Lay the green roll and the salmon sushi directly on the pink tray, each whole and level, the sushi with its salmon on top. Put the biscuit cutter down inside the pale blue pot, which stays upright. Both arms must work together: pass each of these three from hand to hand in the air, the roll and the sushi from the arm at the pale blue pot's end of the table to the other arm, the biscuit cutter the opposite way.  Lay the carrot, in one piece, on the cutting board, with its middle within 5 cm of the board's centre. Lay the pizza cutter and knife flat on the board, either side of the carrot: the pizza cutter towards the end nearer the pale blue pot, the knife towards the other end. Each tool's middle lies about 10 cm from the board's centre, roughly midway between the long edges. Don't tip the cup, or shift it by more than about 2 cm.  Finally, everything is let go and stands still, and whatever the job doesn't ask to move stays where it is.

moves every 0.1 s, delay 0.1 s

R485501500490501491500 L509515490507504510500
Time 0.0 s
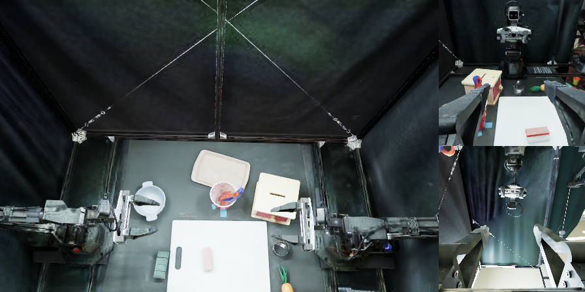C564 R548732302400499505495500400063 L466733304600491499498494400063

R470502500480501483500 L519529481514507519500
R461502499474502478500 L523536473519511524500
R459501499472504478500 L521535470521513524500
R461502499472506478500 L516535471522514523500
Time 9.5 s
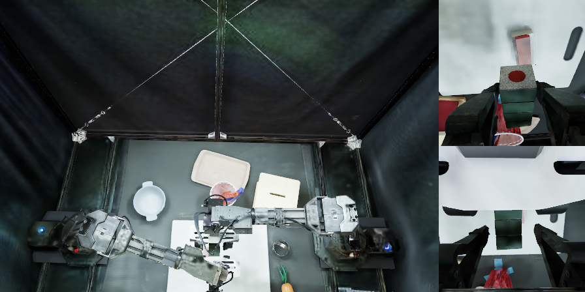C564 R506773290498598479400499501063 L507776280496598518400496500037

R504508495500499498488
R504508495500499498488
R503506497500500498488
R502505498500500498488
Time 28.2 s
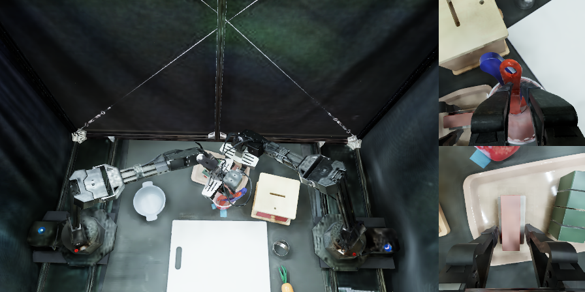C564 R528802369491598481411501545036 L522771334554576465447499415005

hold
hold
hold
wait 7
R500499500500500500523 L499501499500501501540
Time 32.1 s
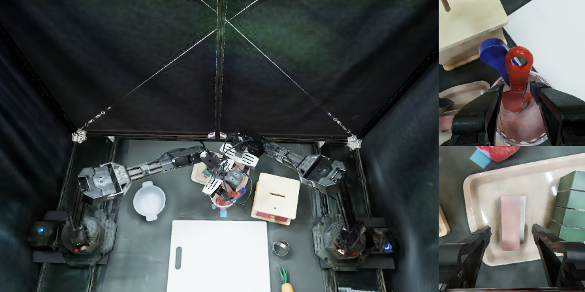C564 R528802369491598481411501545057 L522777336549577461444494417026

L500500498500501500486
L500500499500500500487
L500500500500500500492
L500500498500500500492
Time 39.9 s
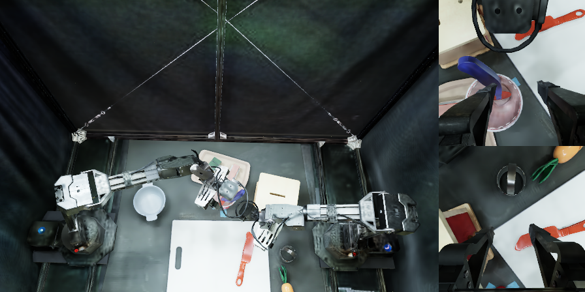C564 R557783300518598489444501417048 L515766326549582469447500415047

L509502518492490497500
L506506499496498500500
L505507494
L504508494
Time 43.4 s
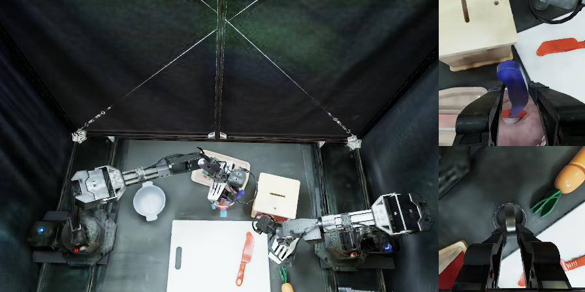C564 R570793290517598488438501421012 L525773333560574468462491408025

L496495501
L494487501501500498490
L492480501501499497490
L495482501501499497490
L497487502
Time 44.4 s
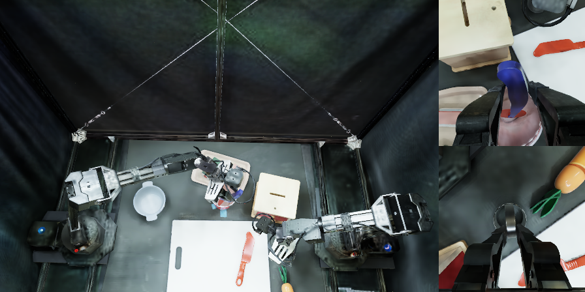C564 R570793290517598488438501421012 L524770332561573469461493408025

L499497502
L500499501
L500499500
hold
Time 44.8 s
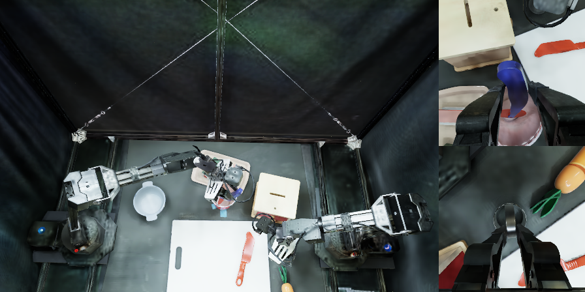C564 R570793290517598488438501421012 L523769333562572469462493408025

hold
L498486500501500497490
L496472498502500495490
L492452497504500491490
L490443495505500489490
L488439491506501489490
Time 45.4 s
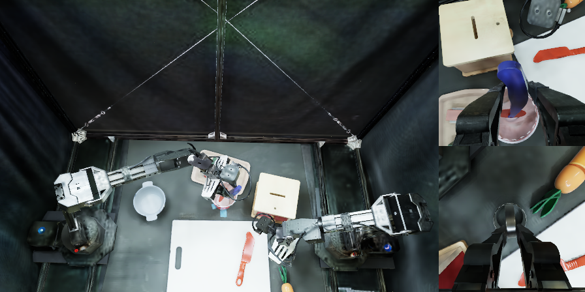C564 R570793290517598488438501421012 L522757332567568471462499408025

L486441488507502489490
L483473467509511501490
L480505447511519512490
L477531434513524521490
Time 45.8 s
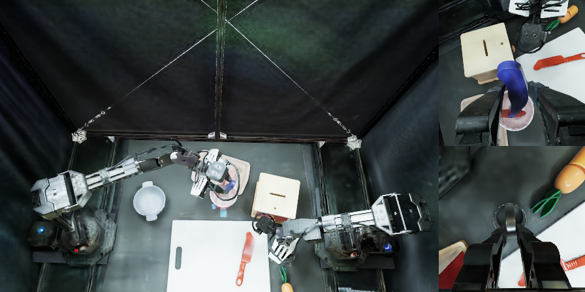C564 R570793290517598488438501421012 L516741327570566474457510410025

L474537435515524523490
L473543444517523524490
L473550450519522524490
R494486504500502500490 L475558453520521523490
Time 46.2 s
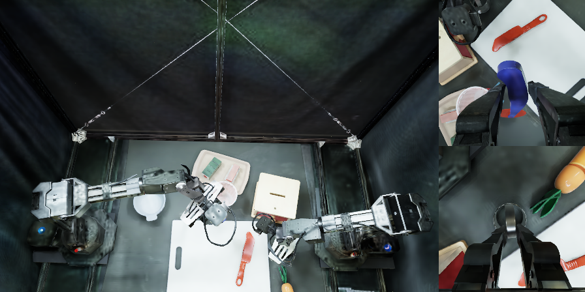C564 R570793290517598488438501421012 L508750308545584470433510426025

R489472508500504500490 L476563456522521523490
R464475512501513501490 L475566459524521522490
R441485514502521503490 L474566461525522520490
R430487507502525502490 L473564464526523517490
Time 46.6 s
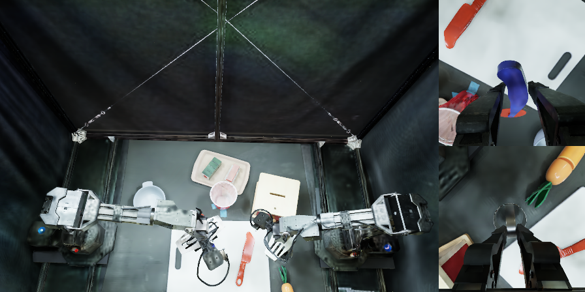C564 R564787291517598487431502427012 L498769292513599489413506450025

R426482498501525502490 L473560467527524516490
R426479492501525502490 L473555470527525513490
R426478490500526502490 L474551473528525511490
R426479490500526502490 L477549478525523509490
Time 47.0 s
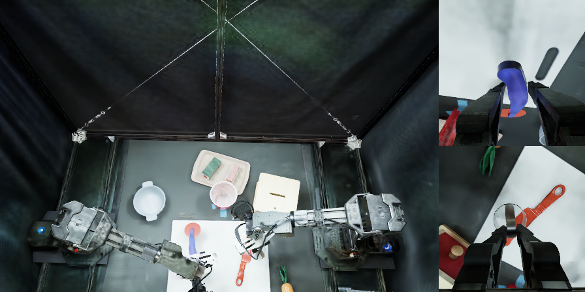C564 R541782291512598484411503454012 L490786280498598517402502478025

R425479493499527502490 L481547482522521507490
R424481496499528503490 L488539490514513504490
R424483498499530502490 L494531497508506502490
R449487500499519502490 L497521502504502502490
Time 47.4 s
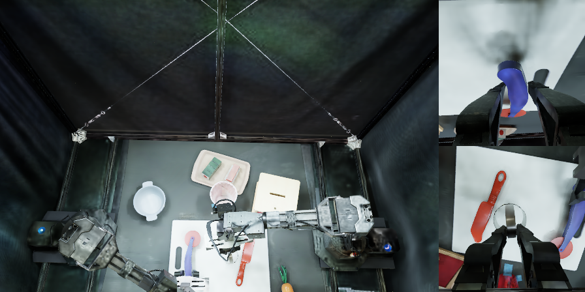C564 R516778288505598480401503489012 L485798273498593537400499498025

R476490501499507503490 L497514502503502502490
R491491502500501503490 L497509502503501502490
R495491503 L497508502503501502490
R495491503 L497507502503501502490
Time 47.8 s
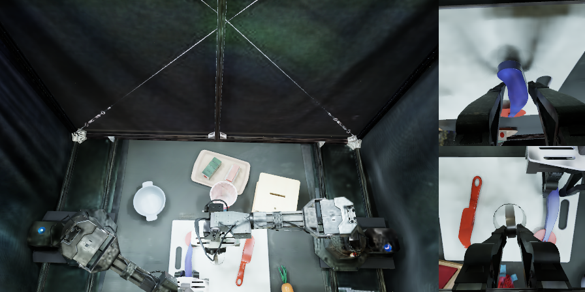C564 R508777287503598479400503499012 L485801273498592538400499499025

R495492503 L497508501502501502490
R496493503 L498506501
R498495502 L499503501
R499497502
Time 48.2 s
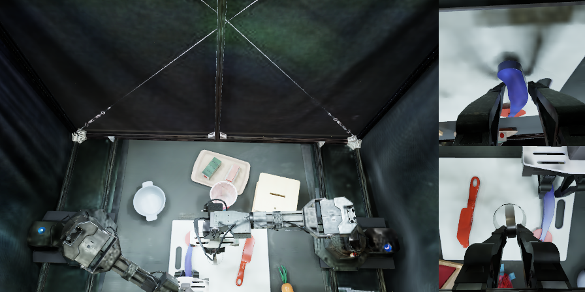C564 R507776287502598479400502499012 L485802274497592539400498499025

R500497502
R500497501
R499497502
R500497501
R499498500
hold
R500498500
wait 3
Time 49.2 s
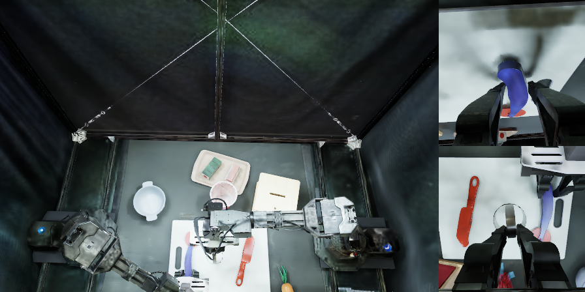C564 R507775287501598479400501500012 L485803274497592540400497499025

hold
hold
L500500499500500500518
L500500500500500500518
L500500500500500500513
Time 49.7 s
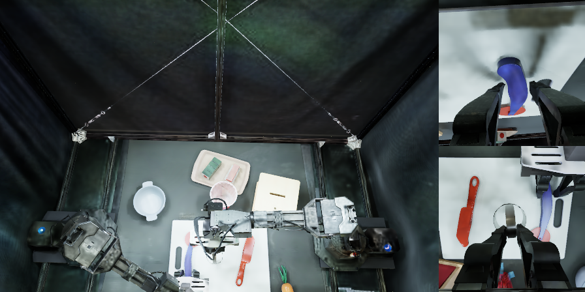C564 R507775287501598479400501500012 L485803274497592540400497499034

hold
hold
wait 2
L501481492
L504463485
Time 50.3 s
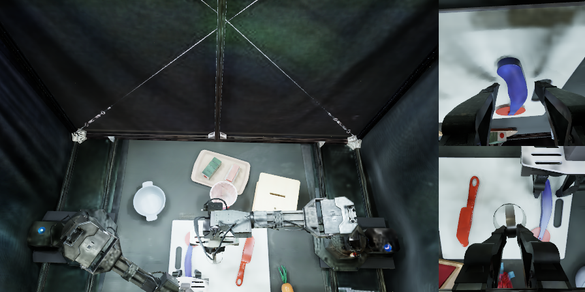C564 R507775287501598479400501500012 L484802274496592540400497499041

L515442483497500499507
L525429487494499498507
L534424498491498498500
L540423508488497498500
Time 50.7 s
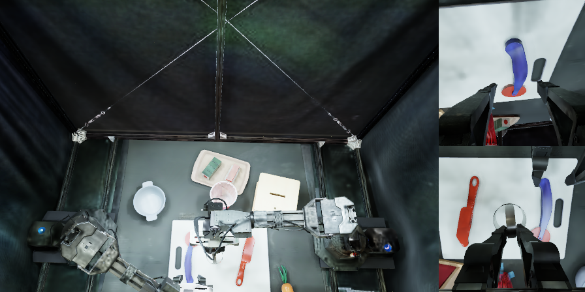C564 R507775287501598479400501500012 L489787268495592538400494501047

L548433521485498497500
L554444530482499496500
L538468524487499497500
L519484514494498498500
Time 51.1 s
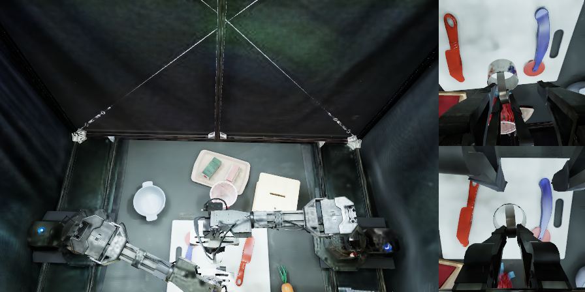C564 R507775287501598479400501500012 L504767274496597522400496501047

L506493502
L503495497
L503495498
L504494498
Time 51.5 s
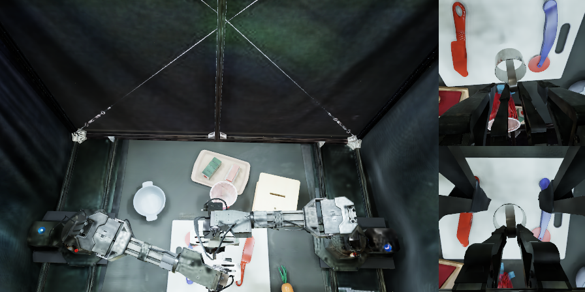C564 R507775287501598479400501500012 L507765277496598520400496500047

L502496498
L501498499
hold
hold
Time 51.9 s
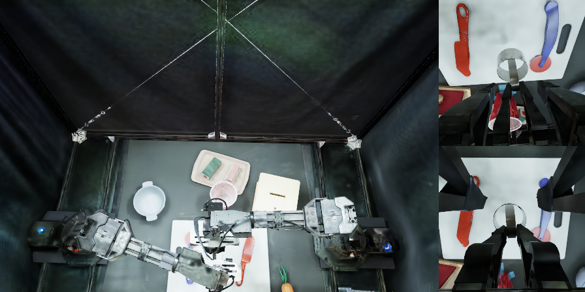C564 R507775287501598479400501500012 L507764277497598519400497500047

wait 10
L501509505
L502519511
L501527514
L500528517
L499520515
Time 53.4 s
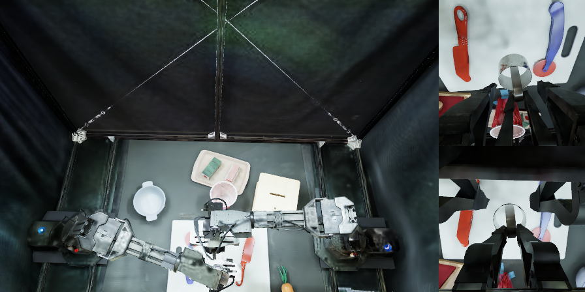C564 R507775287501598479400501500012 L508770277497598519400497502047

L499512512
L498504508
L498500506
L498497506499499500492
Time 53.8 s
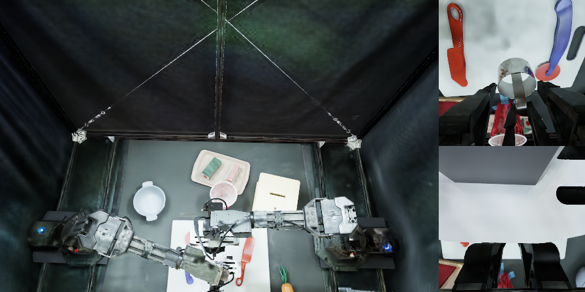C564 R507775287501598479400501500012 L508776280497598519400497501047

L497497506499499500492
L498497506500499500484
L498496506500499499484
L498498504500499500484
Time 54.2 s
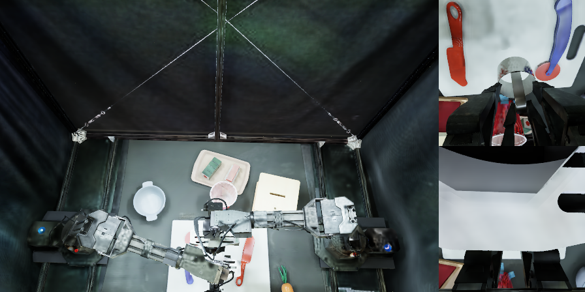C564 R507775287501598479400501500012 L508776280497598518400497501032

L499498503500499500484
L499500501500500500485
L500500500500500500488
L500500500500500500491
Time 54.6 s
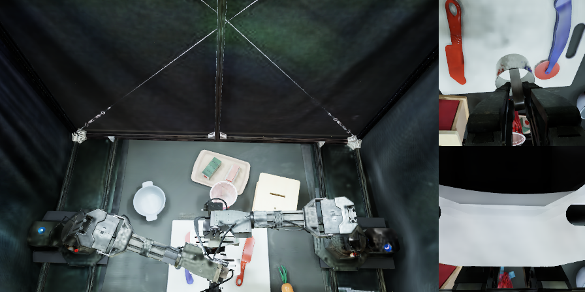C564 R507775287501598479400501500012 L508775281497598518400497501012

L500500500500500500492
L500500500500500500495
L501500500500500500495
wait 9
R500500500500500500525
R500500500500500500525
R500500500500500500519
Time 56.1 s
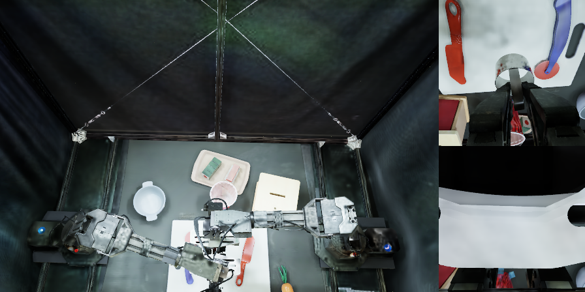C564 R507775287501598479400501500024 L508775281497598518400497501010

hold
hold
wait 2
R501484515
R502468529
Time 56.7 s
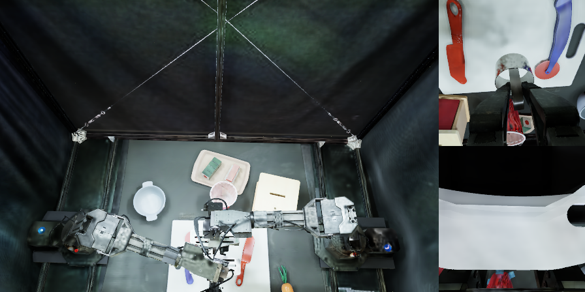C564 R507775288501598479400501500035 L508775281497598518400497501009

R519481534502500501528
R536503531503500501528
R552524513505498500516 L476491511500494500491
R560533498506496499500 L453482521500488500491
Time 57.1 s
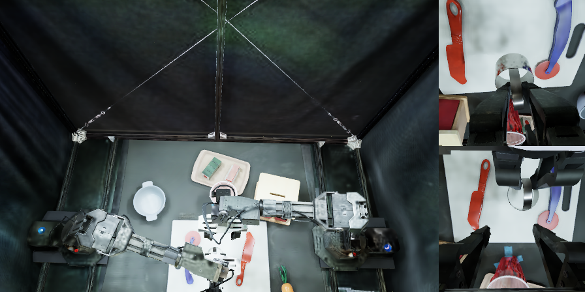C564 R516772298502598481400502500060 L507776281496598518400496500009

R560531478506494499500 L439476534500483499491
R558528463506492499500 L436479542500482499491
R557525452506492499500 L439490550500481499491
R557523450506492499500 L442497555500481500491
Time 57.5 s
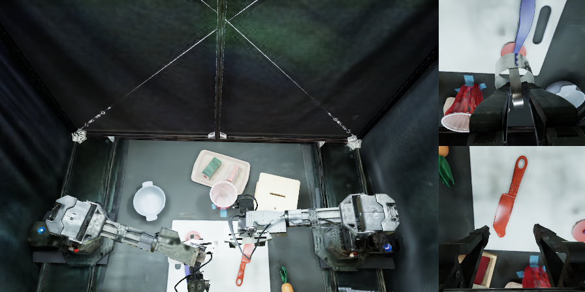C564 R534780294503599488400503496061 L490769291494598518401497485009

R558521453506492500500 L445504558500481500491
R559521456506491501500 L446509559500481500491
R563521462506491502500 L446513558500480500491
R566523467506490502500 L446515556500480501491
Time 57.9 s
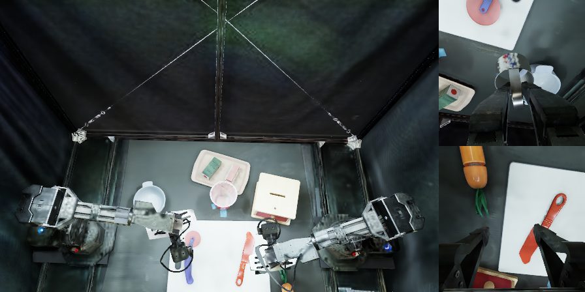C564 R556787275502600495401501486061 L469769313491598516408498461009

R544517481504493501500 L443517552500480501491
R522511493502496499500 L440519549499481501492
R506507501 L459515530499488501491
R503506502 L479509513500495501492
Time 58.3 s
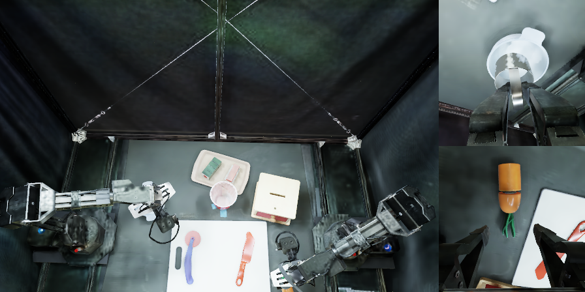C564 R569791268499600498402499479061 L450773331488598513420498440009

R503506501 L493506500
R502506501 L496505497
R502505501 L497505497
R502504501 L497505497
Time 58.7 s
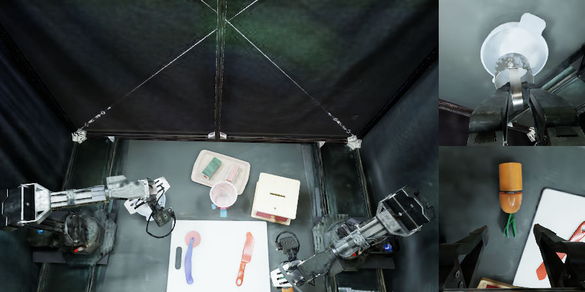C564 R569791268499600498402499479061 L447774333488598513422499437009

R501502501 L498503498
L499502499
L500502499
hold
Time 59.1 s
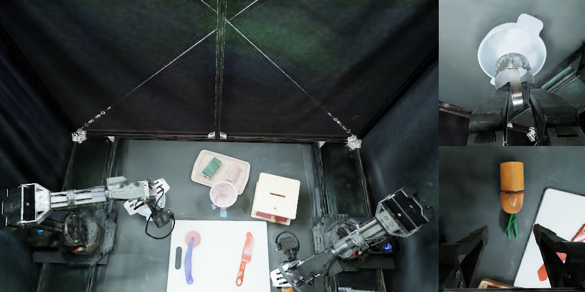C564 R570792268501600499402500479061 L447775332487598513421498438009

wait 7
R502504488 L500513502500499500504
R504508476 L500527502
R506511467 L501536503
R505512464 L500538503
